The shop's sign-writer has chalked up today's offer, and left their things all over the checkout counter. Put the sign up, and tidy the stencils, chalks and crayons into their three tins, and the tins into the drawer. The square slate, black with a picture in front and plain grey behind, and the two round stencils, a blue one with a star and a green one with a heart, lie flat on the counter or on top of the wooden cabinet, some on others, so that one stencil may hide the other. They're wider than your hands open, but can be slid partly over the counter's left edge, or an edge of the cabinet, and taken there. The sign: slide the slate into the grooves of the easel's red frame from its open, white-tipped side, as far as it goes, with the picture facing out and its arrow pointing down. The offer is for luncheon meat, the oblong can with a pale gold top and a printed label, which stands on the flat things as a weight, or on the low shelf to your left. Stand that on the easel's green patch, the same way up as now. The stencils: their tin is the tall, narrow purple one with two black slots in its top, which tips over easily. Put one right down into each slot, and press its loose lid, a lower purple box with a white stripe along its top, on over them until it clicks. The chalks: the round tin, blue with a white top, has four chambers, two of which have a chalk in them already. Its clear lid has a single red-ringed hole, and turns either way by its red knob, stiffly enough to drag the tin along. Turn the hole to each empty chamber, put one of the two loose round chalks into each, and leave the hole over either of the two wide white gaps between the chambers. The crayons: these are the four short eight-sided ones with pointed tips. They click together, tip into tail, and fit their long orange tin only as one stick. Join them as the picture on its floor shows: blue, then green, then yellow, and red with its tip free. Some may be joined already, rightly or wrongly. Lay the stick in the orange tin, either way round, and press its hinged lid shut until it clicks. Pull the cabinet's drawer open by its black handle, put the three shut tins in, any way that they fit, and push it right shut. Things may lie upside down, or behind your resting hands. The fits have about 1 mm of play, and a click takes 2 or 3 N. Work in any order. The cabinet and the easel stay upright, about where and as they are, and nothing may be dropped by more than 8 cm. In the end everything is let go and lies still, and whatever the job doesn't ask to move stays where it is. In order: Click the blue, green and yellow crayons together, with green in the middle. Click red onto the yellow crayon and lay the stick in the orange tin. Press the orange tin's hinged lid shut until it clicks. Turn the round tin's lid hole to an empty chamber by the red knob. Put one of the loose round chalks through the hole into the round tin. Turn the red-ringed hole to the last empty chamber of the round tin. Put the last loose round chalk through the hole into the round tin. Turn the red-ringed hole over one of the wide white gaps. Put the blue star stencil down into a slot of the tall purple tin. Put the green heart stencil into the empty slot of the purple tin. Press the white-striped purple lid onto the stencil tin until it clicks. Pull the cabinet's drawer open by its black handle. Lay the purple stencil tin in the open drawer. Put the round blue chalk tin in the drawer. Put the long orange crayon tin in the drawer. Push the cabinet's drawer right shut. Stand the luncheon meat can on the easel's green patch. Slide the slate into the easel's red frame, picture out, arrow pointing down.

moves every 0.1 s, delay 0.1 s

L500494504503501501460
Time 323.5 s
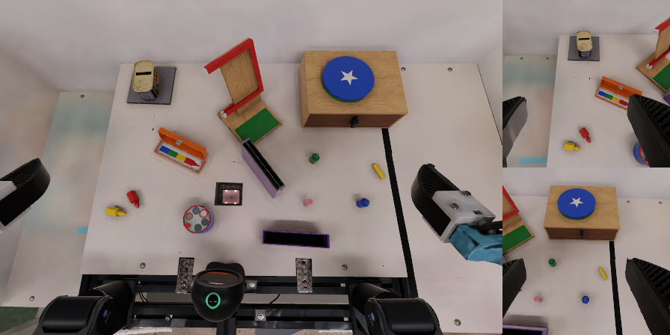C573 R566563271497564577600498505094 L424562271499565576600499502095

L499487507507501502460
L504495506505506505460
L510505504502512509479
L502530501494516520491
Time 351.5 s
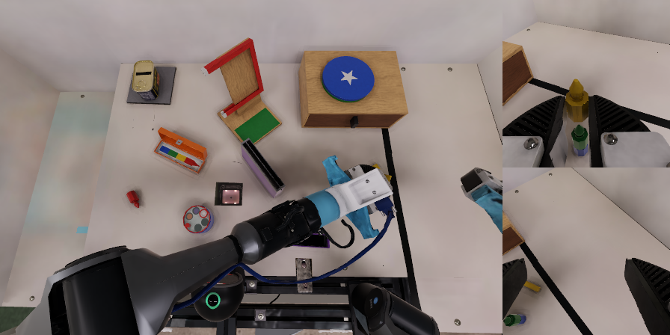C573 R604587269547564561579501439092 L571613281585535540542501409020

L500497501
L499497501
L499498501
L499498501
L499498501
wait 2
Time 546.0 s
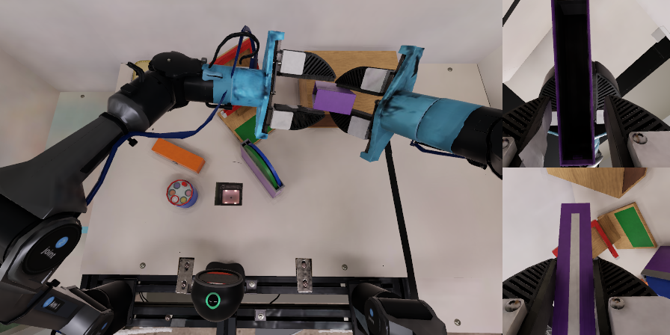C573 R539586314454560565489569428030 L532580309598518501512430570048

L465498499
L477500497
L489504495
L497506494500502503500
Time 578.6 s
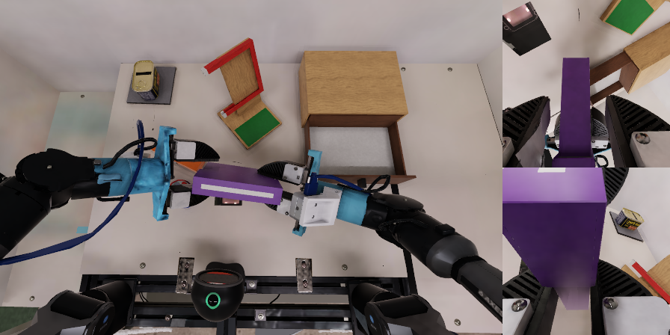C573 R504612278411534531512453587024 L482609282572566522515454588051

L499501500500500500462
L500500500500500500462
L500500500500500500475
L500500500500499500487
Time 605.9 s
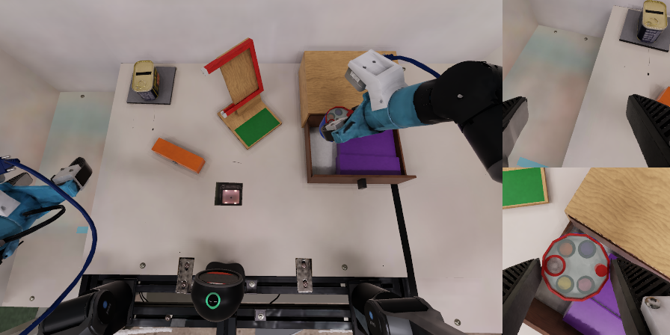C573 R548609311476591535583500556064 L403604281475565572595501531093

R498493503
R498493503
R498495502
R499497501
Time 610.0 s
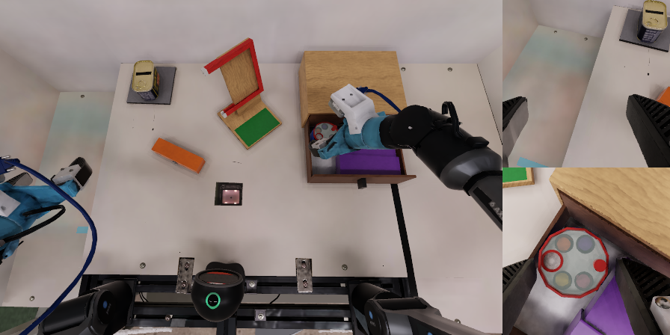C573 R547630311475590537583500556074 L403604281475565572595501531093

R498498501
R498488500
R499479499
R500471498
R501465498
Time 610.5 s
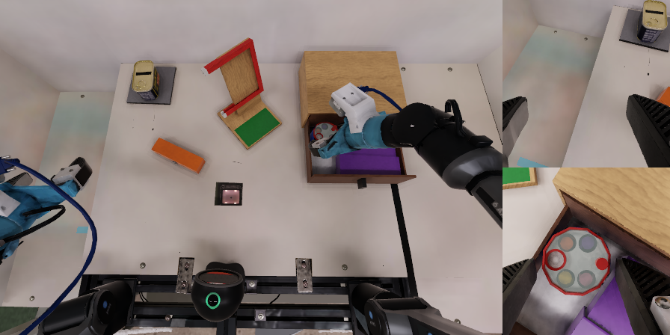C573 R547626310474590535583502556074 L403604281475565572595501531093

R502474499
R502484500
R501491500
R501493501
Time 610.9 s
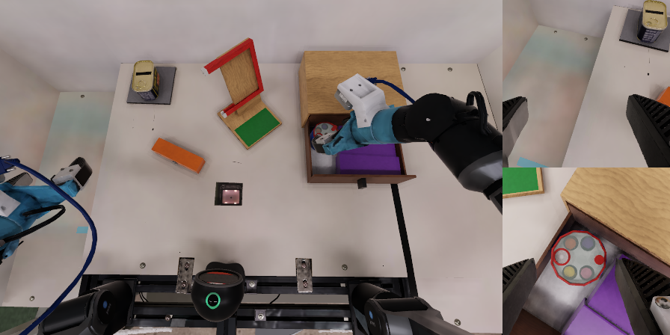C573 R547622310474590535583502556074 L403604281475565572595501531093

R501493501
R501492502
R501494502
R501496501
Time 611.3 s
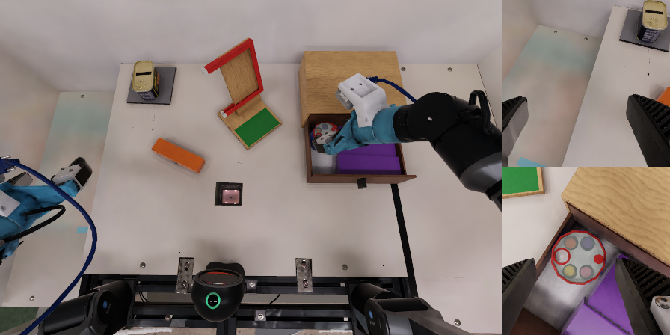C573 R547620310474590536583501556074 L403604281475565572595501531093

hold
hold
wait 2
R483493498500497500490
R467485497501494501490
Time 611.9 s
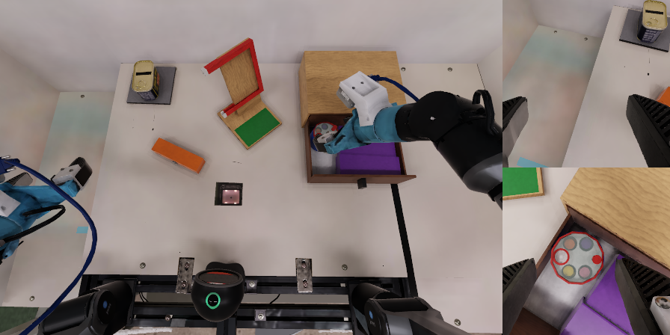C573 R547620310474589536583501556070 L403604281475565572595501531093

R446484495502491502494
R433488493502489503500
R428494492502489503500
R427498494502489503500
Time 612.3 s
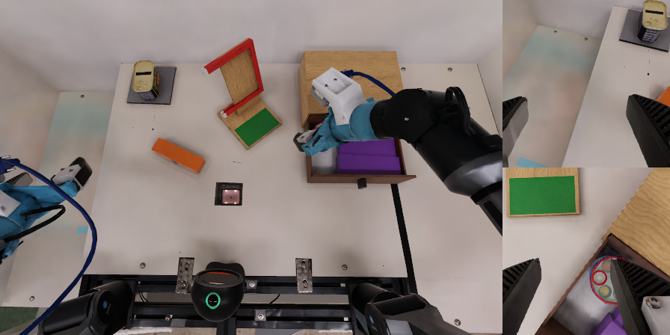C573 R528614307468588535575502566065 L403604281475565572595501531093

R427503496502489503500
R427505497503489503500
R427506496503489503500
R426507496503489503500
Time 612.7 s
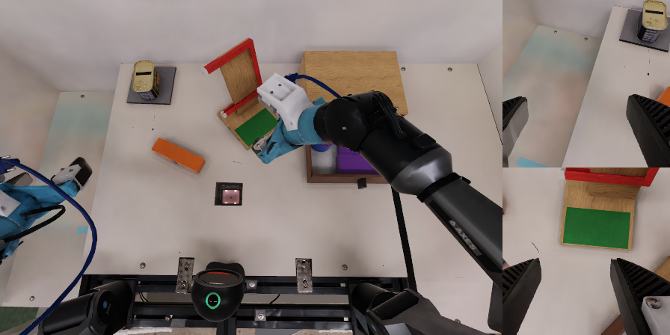C573 R507615305461587532567503574065 L403604281475565572595501531093

R426508496503489503500
R426509496503489503500
R426511495503489503500
R426512495503489503500
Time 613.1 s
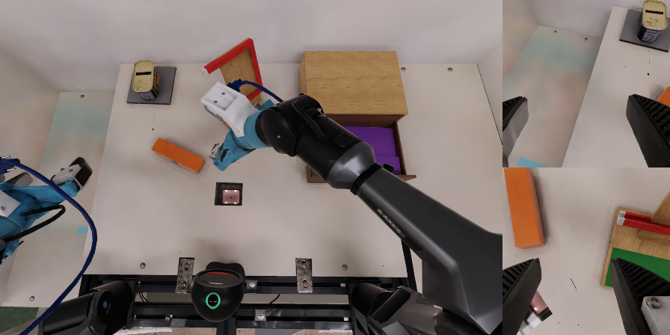C573 R484617303455585529557502582065 L403604281475565572595501531093

R428515495503490503500
R430516495503490503500
R442521496503491503500
R452524497503493502500
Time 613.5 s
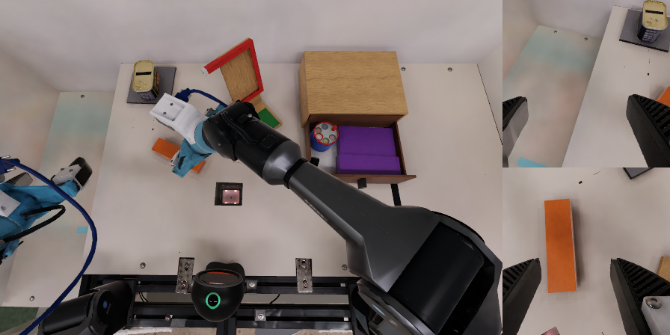C573 R461621301449583525546502589065 L403604281475565572595501531093

R471518498502496501500
R484510499
R492503500
R495500501
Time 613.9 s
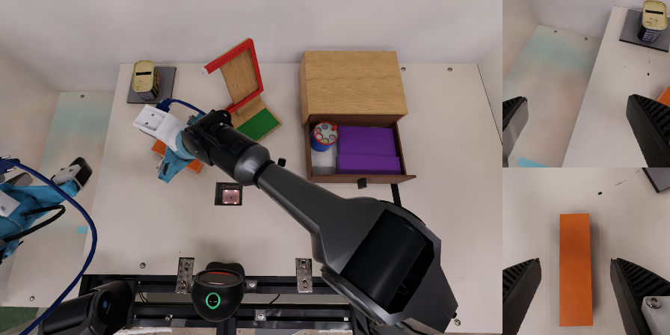C573 R453626300448582523543501591065 L403604281475565572595501531093

R495501501
R496502500
R498502499
R499502499
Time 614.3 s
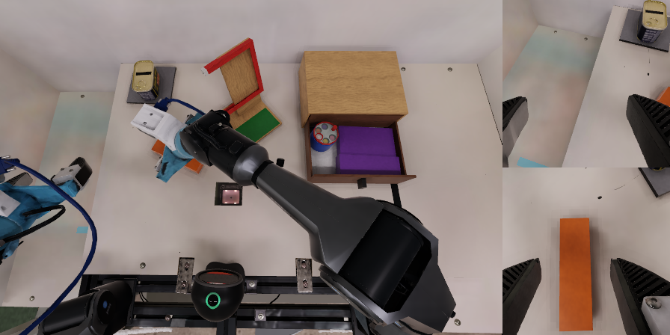C573 R452626300447582524542501591065 L403604281475565572595501531093

hold
hold
hold
R496510501
R492518503
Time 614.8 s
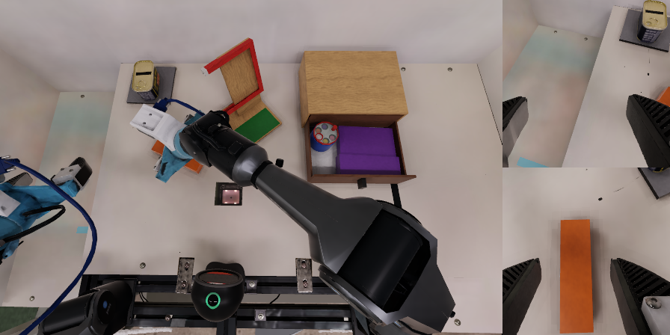C573 R451627300447581524542501591065 L403604281475565572595501531093

R489524504
R487525505
R486522505
R486521506
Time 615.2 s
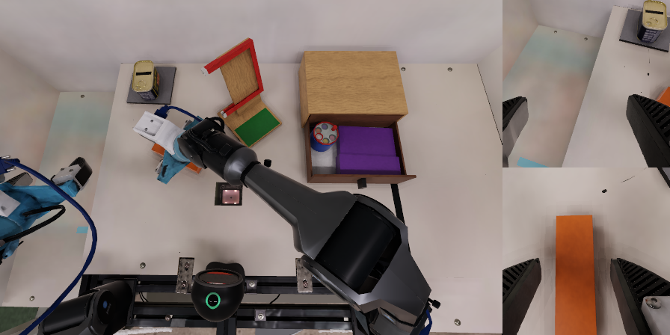C573 R448637301448582524542501591065 L403604281475565572595501532093

R490512504
R494504503
R497498502
R498497501
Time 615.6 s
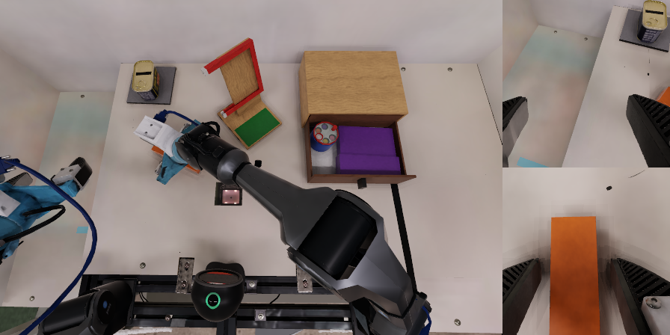C573 R446640302448582524542500591065 L403604281475565572595501531093

R498497501
R498497501
R499498500
hold
hold
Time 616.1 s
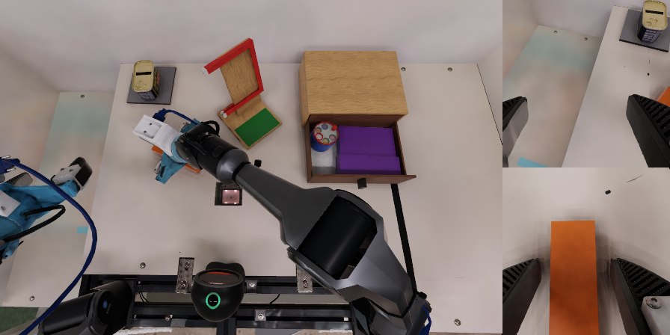C573 R446640302448582524542500591065 L403604281475565572595501531093

R500499500500500500461
R500499500500500500461
R500499500500500501475
R500499500500500500489
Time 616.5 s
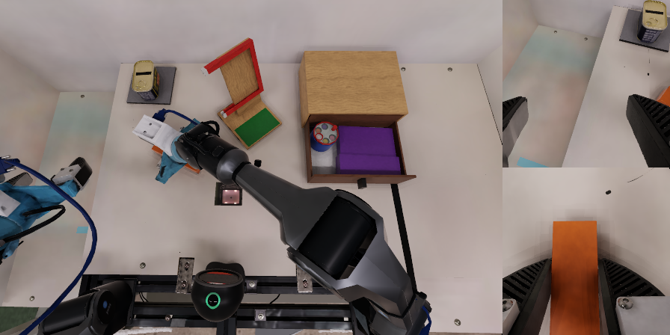C573 R446640302448582524542500591038 L403604281475565572595501532093

R500500500500500500489
R500500500500500500489
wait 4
R500492500
R501485500
R510471500499504500490
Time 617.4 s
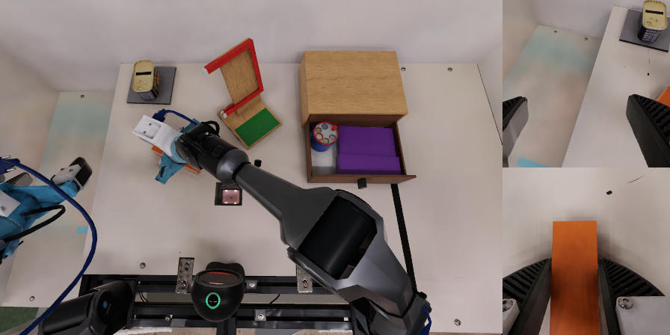C573 R446640302448582524542500591038 L403604281475565572595501532093

R519458501500508501490
R541448504501518501490
R560447505502526501490
R575456506501532500490
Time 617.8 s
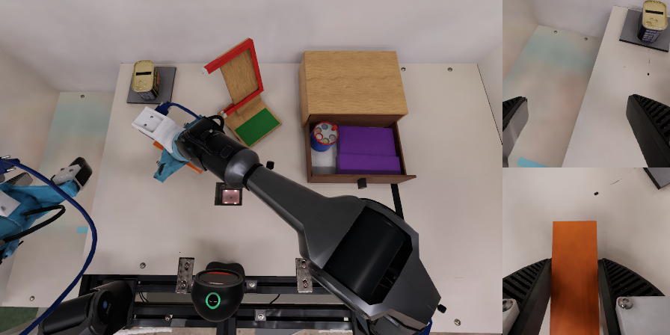C573 R455627301452582530555501584038 L403604281475565572595501532093

R583463509501535500490
R586468510501537501490
R589472509501538500490
R590475508501538500490
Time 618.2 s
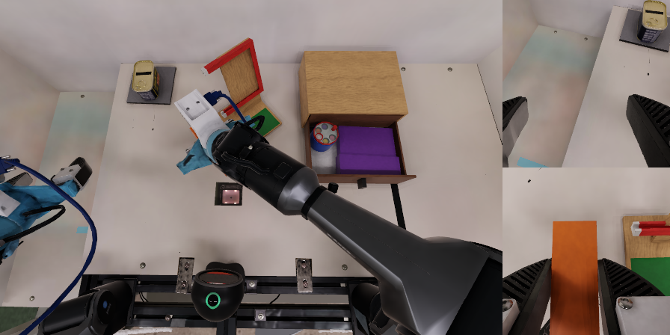C573 R481616303467582547583501556038 L403604281475565572595501532093

R591478507501538500490
R593481507501539499490
R594483506501539499490
R595485505501539499490
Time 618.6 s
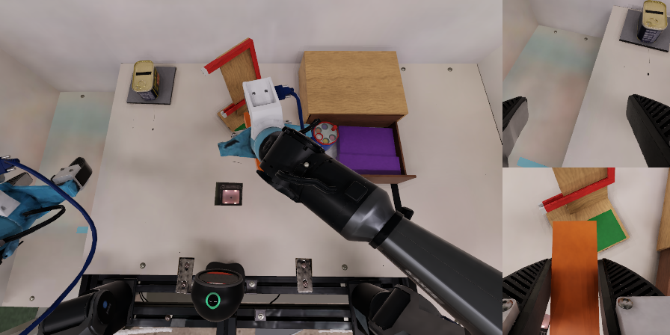C573 R506610305486582556598502521038 L403604281475565572595501532093

R595487504500540499490
R595490503500540498490
R596492502500540498490
R596496501500539497490
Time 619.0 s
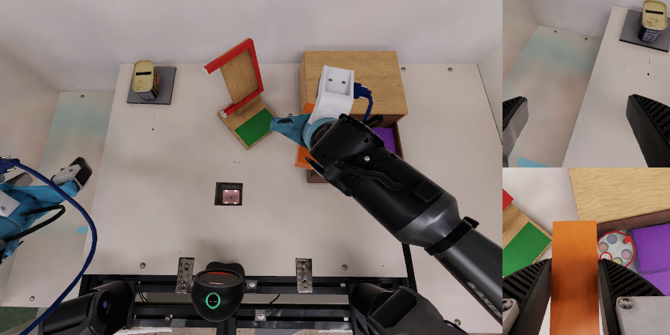C573 R538606308514582555596503472038 L403604281475565572595501532093

R597500500500539497490
R590507499500536497490
R583512498500534497490
R563522498499525497490
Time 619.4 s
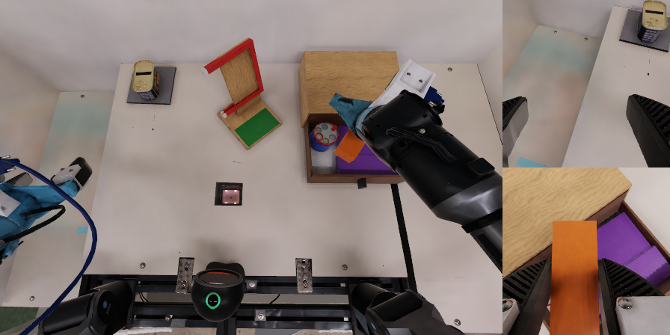C573 R567607310535582546577504436038 L403604281475565572595501532093

R546530497498518497490
R526523498498510497490
R513512500499504498490
R507502501
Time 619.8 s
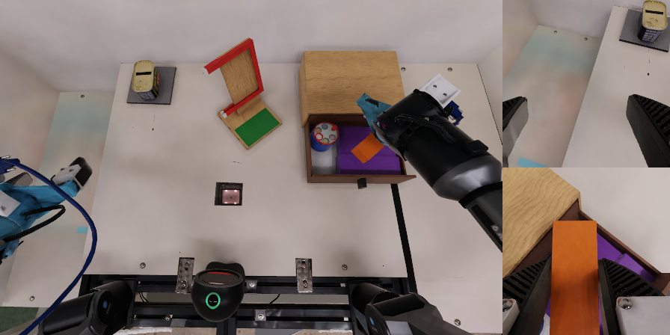C573 R577615310542583538565502424038 L403604281475565572595501532093

R506499500
R506500499
R507499499
R506500499
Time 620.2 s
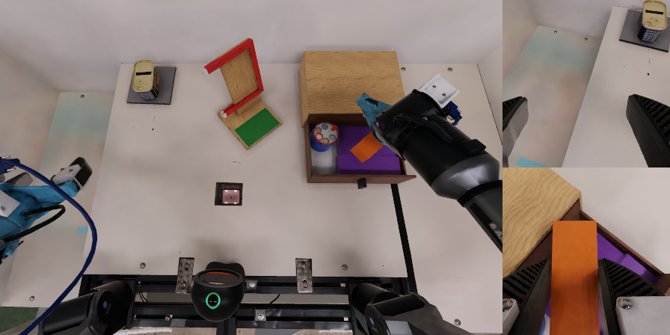C573 R577615310542582539566502424038 L403604281475565572595501532093

R504500499
R502501498
R501501498
hold
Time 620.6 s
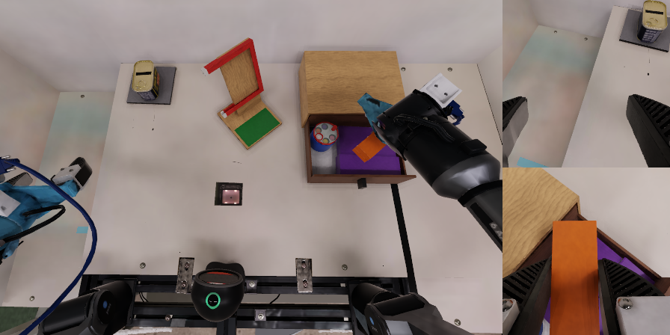C573 R578615310543582539566501425038 L403604281475565572595501532093

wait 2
R500507500
R501515500
R501521499
R501523500
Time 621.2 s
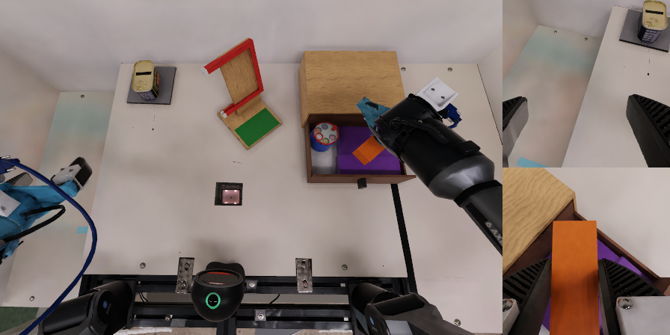C573 R579618309544582537566499425038 L403604281475565572595501532093

R500522502
R500522503
R500522503
R500522502
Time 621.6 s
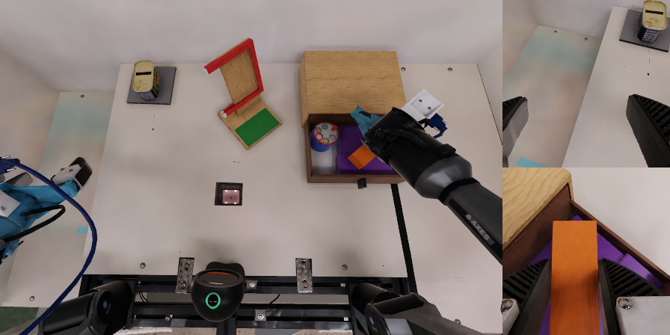C573 R579625309544582537566499425038 L403604281475565572595501532093

R499514502
R499507502
hold
hold
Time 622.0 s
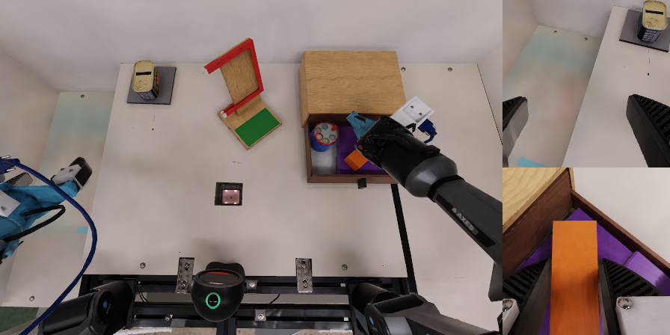C573 R579629310543582538566500425038 L403604281475565572595501532093

R500500500501500501514
R499501500501500501511
R500500500501500501507
hold
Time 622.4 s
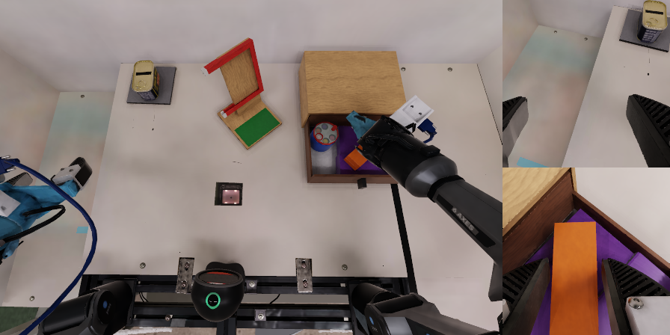C573 R579629310543581539566501425048 L403604281475565572595501532093

hold
hold
R498490498
R497481498
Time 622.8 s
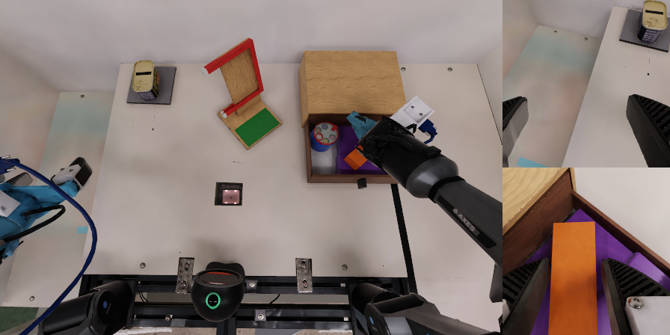C573 R579629310542581540566502425048 L403604281475565572595501532093

R496474497
R496471497
R497479498
R497489498
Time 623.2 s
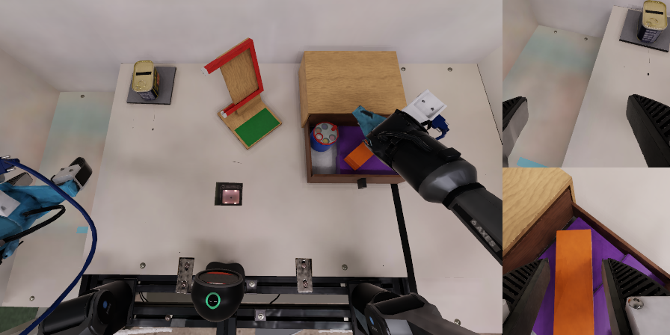C573 R579621309543581540566502425048 L403604281475565572595501532093

R497496499
R497497500
R497497500
R497497500
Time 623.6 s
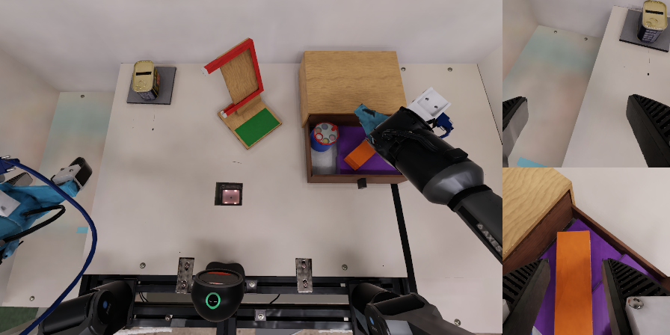C573 R579621309543581539566502425048 L403604281475565572595501532093

R498498501
R498498501
hold
hold
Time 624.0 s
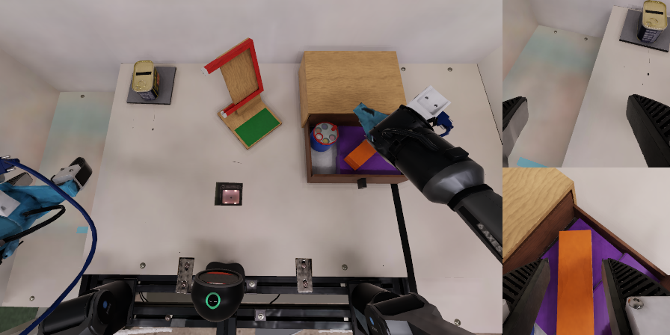C573 R578620309543582539566502425048 L403604281475565572595501532093

hold
hold
R496490486
R491479472
R489479446499494500500
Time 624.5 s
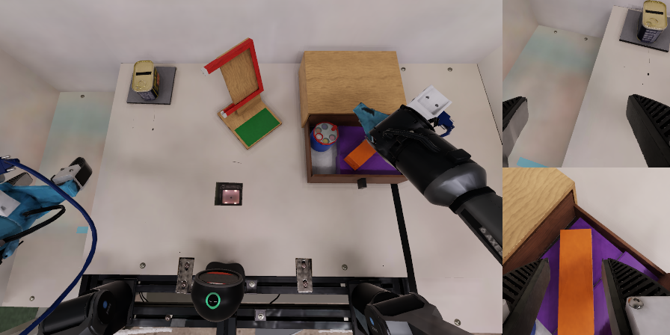C573 R576616306542581541566503425048 L403604281475565572595501532093

R489486426498489499500
R490502415497477498500
R490512414497468498500
R490525430498458498500
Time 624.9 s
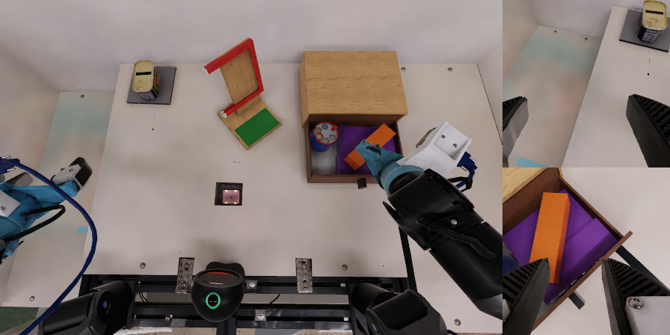C573 R572612281533581549581503441048 L403604281475565572595501532093

R488533445498452498500
R485541477498454498500
R480543502499459499500
R483530514502472500500
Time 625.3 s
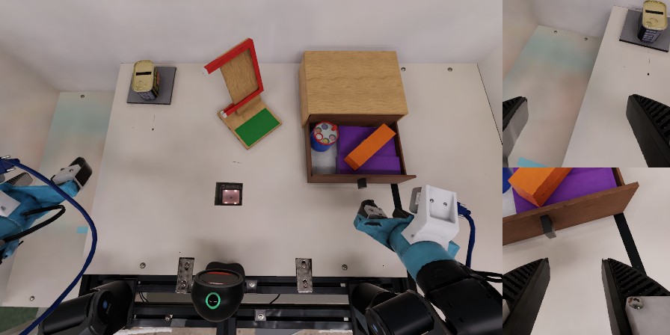C573 R569624266508583555599500485048 L403604281475565572595501532093

R487523524504483500500
R490521530503492500500
R494516523502497500500
R497509513
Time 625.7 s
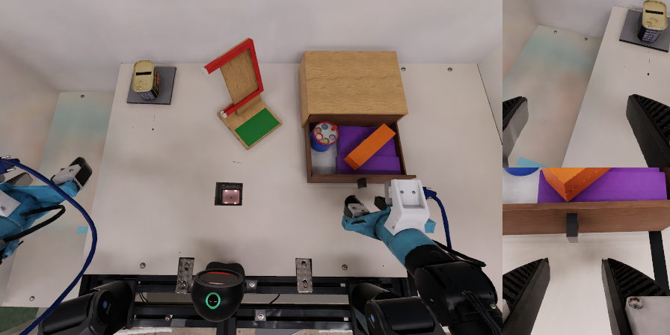C573 R565631274500582557600500501048 L403604281475565572595501532093

R499506504
R500505501
R500504500
R500504500
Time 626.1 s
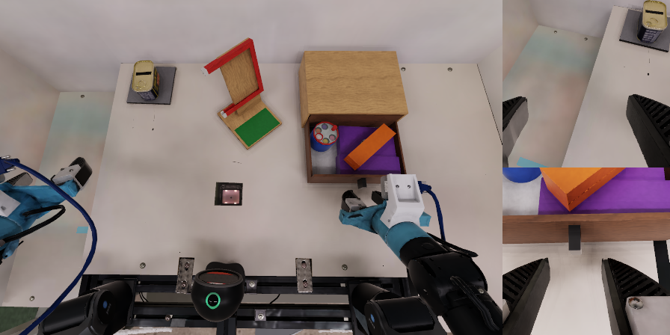C573 R565631275500581558600500501048 L403604281475565572595501532093

R500504500
R500502500
hold
hold
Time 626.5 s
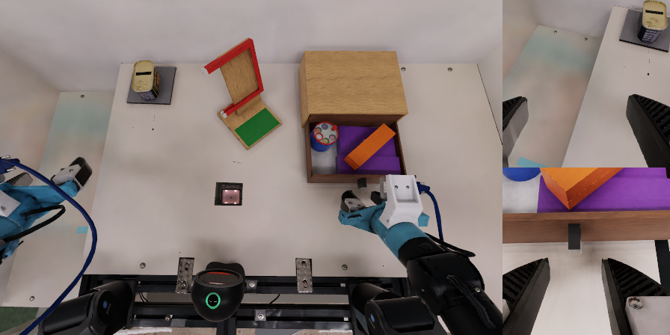C573 R565631275500581559600500501048 L403604281475565572595501532093

hold
R500500507
R500500514
R500499520
R500495525
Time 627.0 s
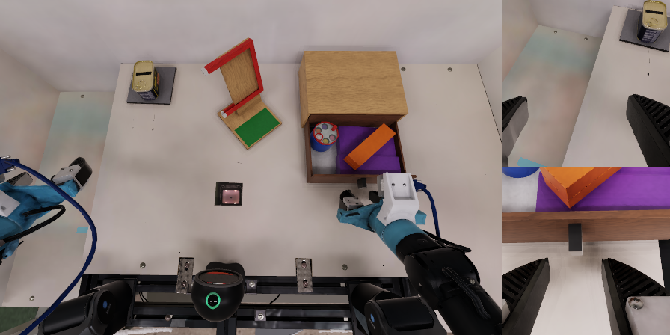C573 R565633277499582557600500501048 L403604281475565572595501532093

R501494529
R501495532
R501494537
R501492543503500500500
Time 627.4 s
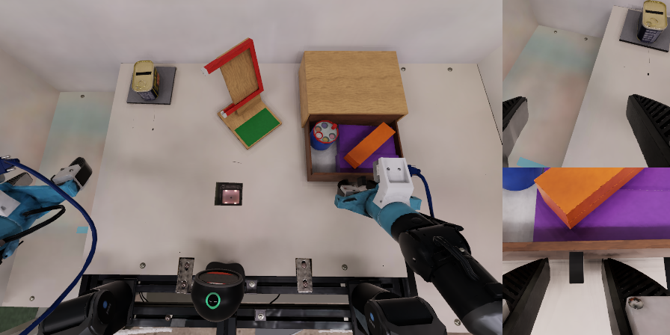C573 R564635284499584555600500501048 L403604281475565572595501532093

R501490547504500500500
R501490548505500500500
R501490548505500501500
R501490548504500501500
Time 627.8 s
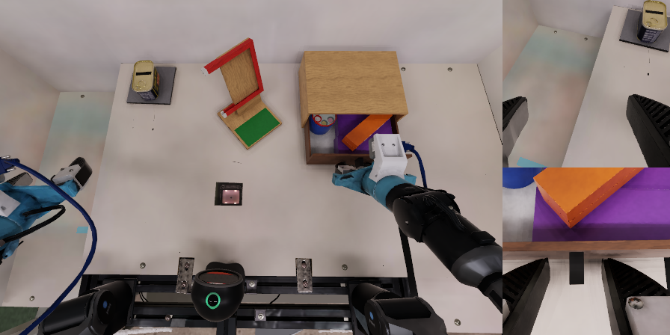C573 R564635297499584555600499502048 L403604281475565572595501532093

R502490548504500501500
R501490548504501501500
R501490544504501501500
R501490540503501501500
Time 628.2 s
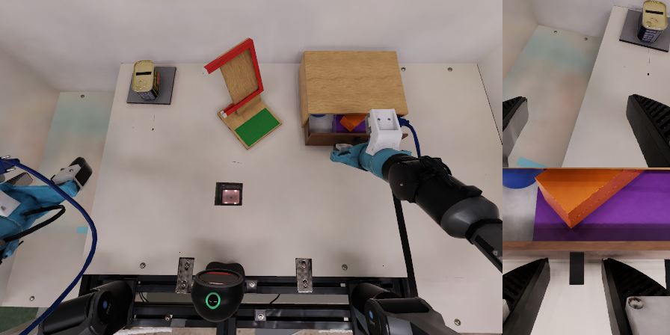C573 R564635310499583556600500503048 L403604281475565572595501532093

R502490532503501501500
R502491525
R502491521
R502491519
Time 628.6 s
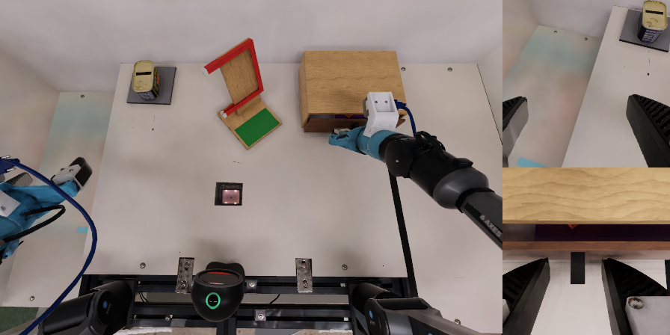C573 R564634317499583556600500503048 L403604281475565572595501532093

R502491515
R502492511
R502492507
R502492506
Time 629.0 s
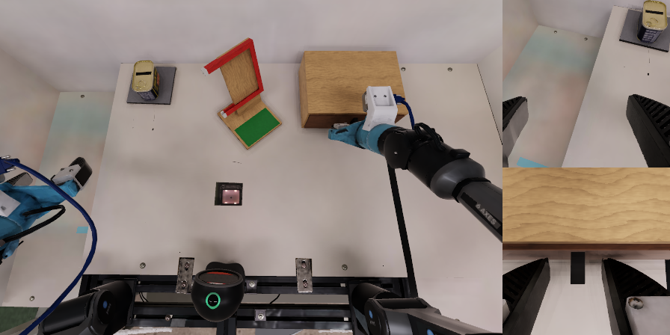C573 R564634320499583556600500503048 L403604281475565572595501532093

R502492506
R502492506
R502492506
R501493505
